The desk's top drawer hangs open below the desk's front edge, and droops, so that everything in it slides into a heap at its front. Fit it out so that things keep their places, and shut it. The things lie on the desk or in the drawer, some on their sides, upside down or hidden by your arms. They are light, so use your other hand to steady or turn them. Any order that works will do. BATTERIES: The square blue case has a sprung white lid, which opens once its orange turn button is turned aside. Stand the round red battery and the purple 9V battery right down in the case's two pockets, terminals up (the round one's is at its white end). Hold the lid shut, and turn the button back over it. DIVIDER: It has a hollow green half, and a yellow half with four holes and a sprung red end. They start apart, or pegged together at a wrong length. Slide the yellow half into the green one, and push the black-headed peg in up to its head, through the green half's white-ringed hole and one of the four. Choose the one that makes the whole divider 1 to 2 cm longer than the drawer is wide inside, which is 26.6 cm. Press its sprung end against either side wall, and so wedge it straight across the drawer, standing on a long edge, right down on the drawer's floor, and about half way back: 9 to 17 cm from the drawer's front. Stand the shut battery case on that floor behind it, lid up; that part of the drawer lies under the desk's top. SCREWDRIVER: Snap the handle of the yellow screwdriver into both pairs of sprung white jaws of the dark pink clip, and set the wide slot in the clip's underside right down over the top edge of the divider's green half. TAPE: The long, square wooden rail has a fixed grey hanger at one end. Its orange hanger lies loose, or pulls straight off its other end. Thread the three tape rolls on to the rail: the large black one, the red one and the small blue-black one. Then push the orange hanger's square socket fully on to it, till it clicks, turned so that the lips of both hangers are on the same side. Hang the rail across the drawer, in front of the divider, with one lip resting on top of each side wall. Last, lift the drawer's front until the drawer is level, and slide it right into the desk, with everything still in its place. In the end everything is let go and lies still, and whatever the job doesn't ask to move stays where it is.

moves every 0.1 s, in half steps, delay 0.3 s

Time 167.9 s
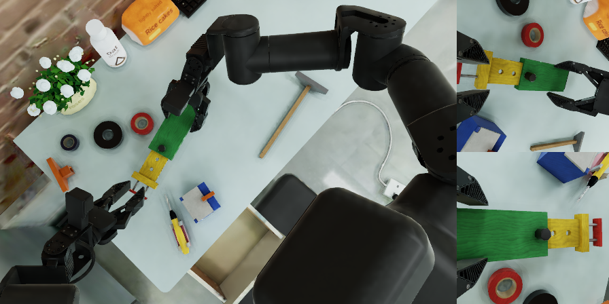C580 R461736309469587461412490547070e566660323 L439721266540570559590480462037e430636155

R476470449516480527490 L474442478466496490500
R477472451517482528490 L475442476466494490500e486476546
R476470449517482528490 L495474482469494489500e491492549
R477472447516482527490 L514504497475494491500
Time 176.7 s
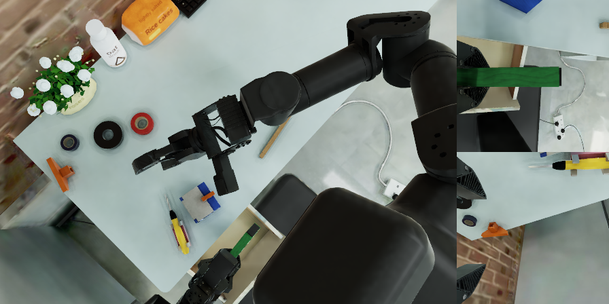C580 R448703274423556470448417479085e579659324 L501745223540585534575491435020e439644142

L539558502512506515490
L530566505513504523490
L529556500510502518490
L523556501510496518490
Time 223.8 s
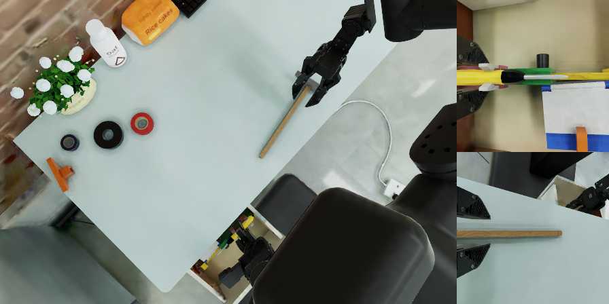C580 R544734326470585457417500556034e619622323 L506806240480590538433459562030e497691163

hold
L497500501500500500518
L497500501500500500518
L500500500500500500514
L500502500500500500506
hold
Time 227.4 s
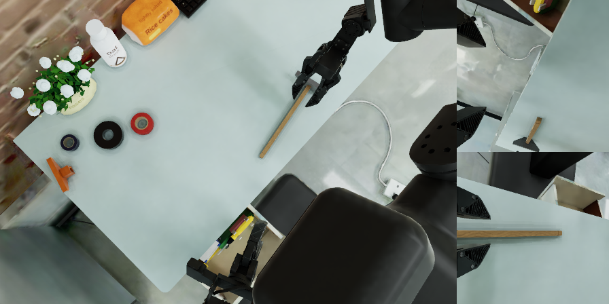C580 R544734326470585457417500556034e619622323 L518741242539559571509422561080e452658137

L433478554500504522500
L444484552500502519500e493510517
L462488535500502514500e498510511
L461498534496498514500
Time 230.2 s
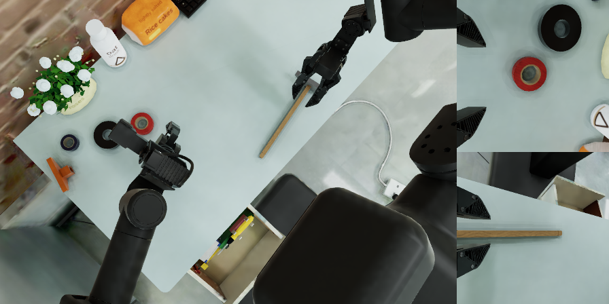C580 R544734326470585457417500556034e619622323 L449739301478588541559479578080e444668192

L469510522492498512500
L472506525492498512500
L475506517493498510500
L478502515496498507500
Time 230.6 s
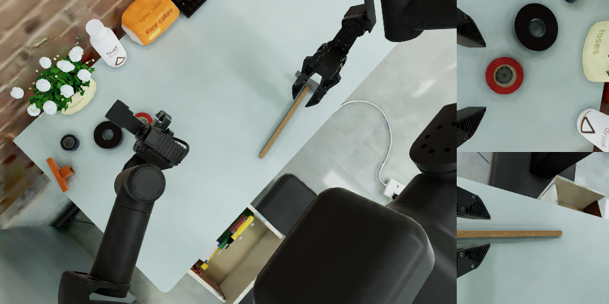C580 R544734326470585457417500556034e619622323 L441741308469588535560489579080e446666203

L483504511497498505500
L487504508497500505500
L490504508497500505500
L487502508497500505500
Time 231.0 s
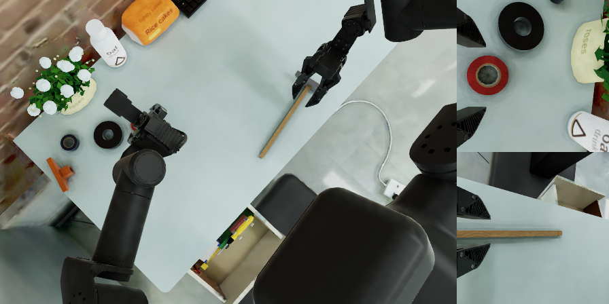C580 R544734326470585457417500556034e619622323 L437742312463587532559496581080e447664210

L487502508497500505500
L491502506
L496502502
hold
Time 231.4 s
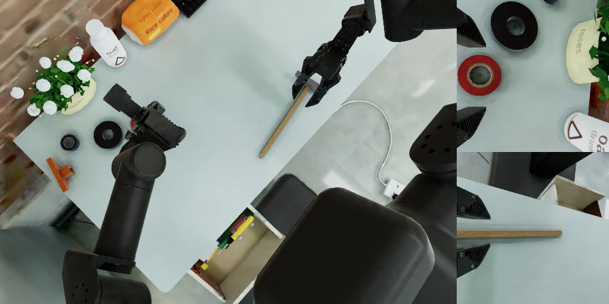C580 R544734326470585457417500556034e619622323 L434742313461587530559499581080e449664213

hold
hold
R500518500 L498514499
R500536500 L498530499
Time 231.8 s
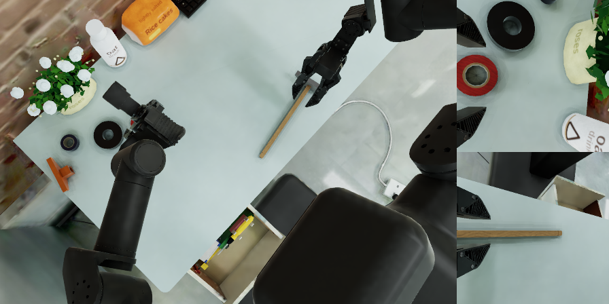C580 R544734326470585457417500556034e619623323 L434742314460587529559500581080e449663214

R502544494501500498500 L501536496
R502538494 L503532495
R501532496 L502526497
R501520498 L502516497
R501514496 L502508497
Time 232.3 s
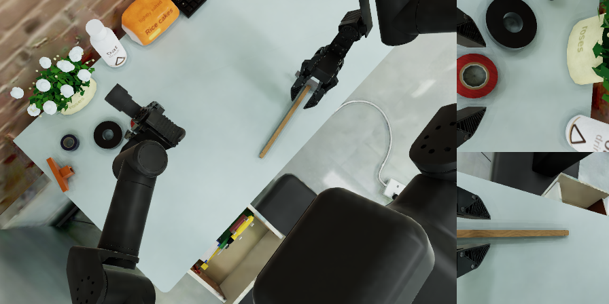C580 R544740326470586458417499556034e618626323 L433747314460587530559500581080e450664215

R499516497
R501518496
R501518496
R501516498
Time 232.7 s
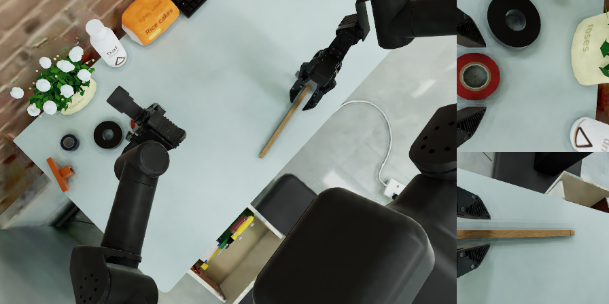C580 R544744326471586458417499556034e617629324 L433749314460587529559500581080e451665216

R499516497
R499510497500500500465 L501502498500502500460
R501506496500500500465 L500502500502502501460
R502502497500500500475 L499500497500500500460
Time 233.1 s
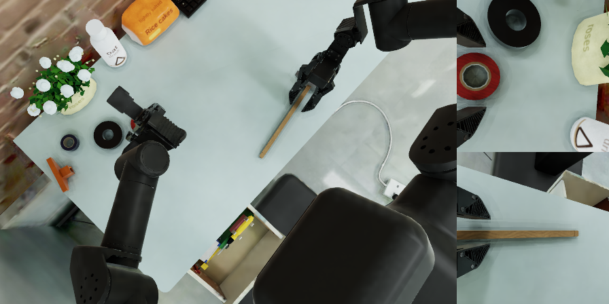C580 R544747326471586458417499556034e616631324 L433749314460587529559500581080e451665215

R502502497500500500489 L499502497500500500460
R502502497500500500489 L499500497500500500460
R502502497501500498489 L499500497500500500460
R502502497
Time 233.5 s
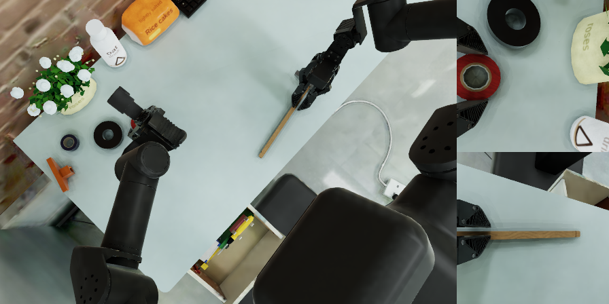C580 R544748326470586458417499556012e615632324 L433749314460586530560500580062e451665215

hold
hold
hold
hold
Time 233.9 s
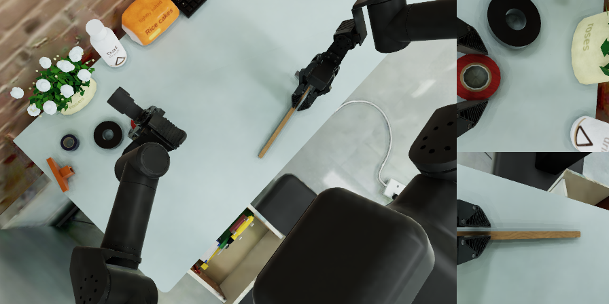C580 R544748326471586458418499557012e616631324 L433749314460586530560500580062e451665215

L500470500
L500440500
L498450506
L504458501511500491490
L512456486518500480490
R500472500 L511460483525500476490
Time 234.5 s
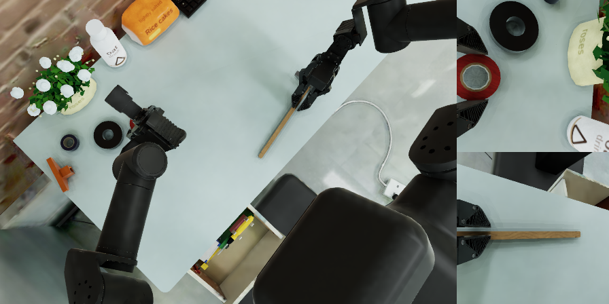C580 R544748326471586459418499557012e616631324 L434744313460587530559500580062e449664212

R500442500 L517474482526500474490
R493450503 L512490486515500484490
R467462507499502509490 L510490488515498484490
R445460504498506513490 L518482488524500475490
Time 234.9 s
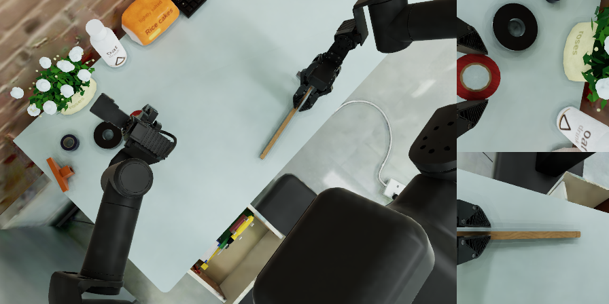C580 R545745325472586458417500556012e616630324 L436736311471586541558481579062e443664202

R425466505500508519490 L514484476525498473490
R419480507501508520490 L513482477525498476490
R443490503498504513490 L512490486515500484490
R442490505498504513490 L508490484515500484490
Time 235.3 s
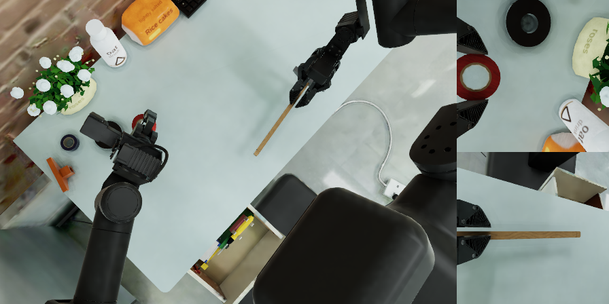C580 R539738326466585459419496559012e618626324 L439733308484583554554461575062e441665191

R428488508501508517490 L516482487523500477490e509510446
R442488505500506514490 L507492483515498484490e510510459
R443488506498504513490 L510492485515500484490
R428488508499506516490 L517482485522500478490
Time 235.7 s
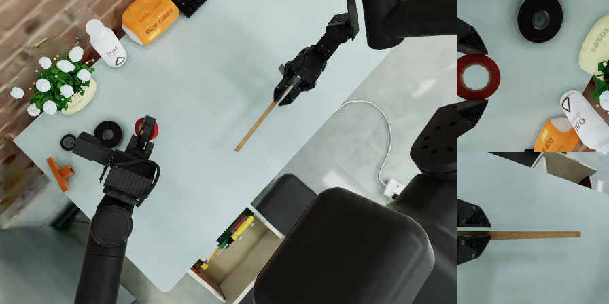C580 R527737327456581460422489562012e615630324 L441730305496576565547444568062e441666180

R440488504500506514490 L507490483515498484490
R442488505500506514490 L508492484515500484490
R431488507499508516490 L514482485522500478490
R443488503498504513490 L505492484514500483490
